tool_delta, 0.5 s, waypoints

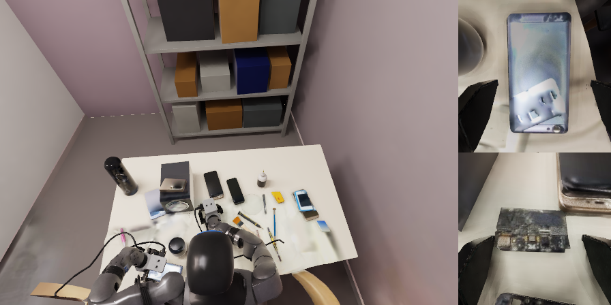R -124 1126 473, -27 59 76, 94 0 33, 73. L -299 1064 200, 36 93 -10, -21 -2 -98, 77. Camera 1135, -2 82 57, 100 3 0

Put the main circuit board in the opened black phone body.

R506495503499499501501 L500500500500499500501
